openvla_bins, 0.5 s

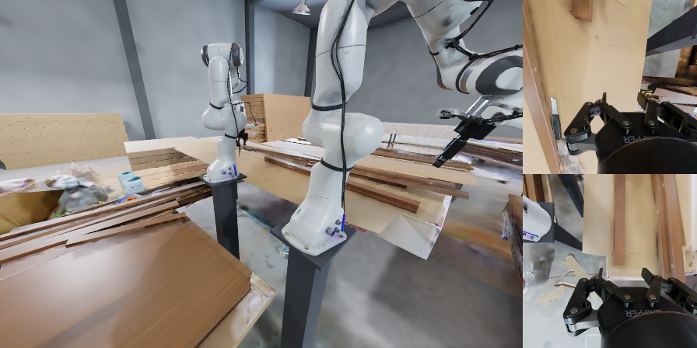R 641 -37 611, -21 78 59, 77 -25 59, 87. L -169 -242 1413, 3 94 33, -67 26 -69, 71. Camera 737, 1 -93 -36

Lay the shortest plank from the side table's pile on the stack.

128 128 128 128 128 128 251 72 126 117 129 104 120 204
